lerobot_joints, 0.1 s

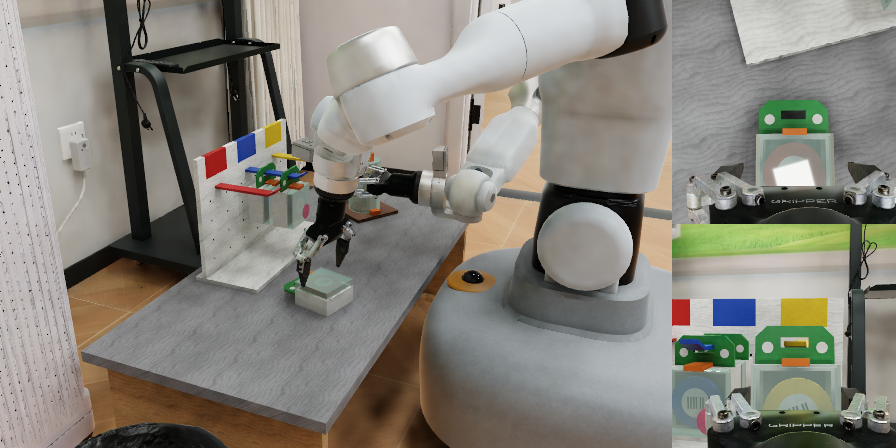R joints -33 51 -62 98 34 27 67, 522 -92 414, 99 12 3, 12 -99 1, 76. L joints -6 -39 69 -105 -129 38 -55, 435 171 318, 18 -6 -98, -27 -96 1, 98. Camera -23 1165 877, 36 -85 -38, -92 -39 0
{"right_j1.pos": -33.0, "right_j2.pos": 51.1, "right_j3.pos": -61.7, "right_j4.pos": 98.1, "right_j5.pos": 33.9, "right_j6.pos": 26.9, "right_j7.pos": 67.3, "right_grip.pos": 75, "left_j1.pos": -6.0, "left_j2.pos": -39.1, "left_j3.pos": 69.1, "left_j4.pos": -104.8, "left_j5.pos": -129.4, "left_j6.pos": 37.5, "left_j7.pos": -54.7, "left_grip.pos": 97}

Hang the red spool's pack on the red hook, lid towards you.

{"right_j1.pos": -33.2, "right_j2.pos": 51.2, "right_j3.pos": -61.2, "right_j4.pos": 97.8, "right_j5.pos": 34.1, "right_j6.pos": 26.9, "right_j7.pos": 66.8, "right_grip.pos": 61, "left_j1.pos": -5.8, "left_j2.pos": -40.2, "left_j3.pos": 70.4, "left_j4.pos": -103.1, "left_j5.pos": -127.7, "left_j6.pos": 37.0, "left_j7.pos": -53.1, "left_grip.pos": 97}
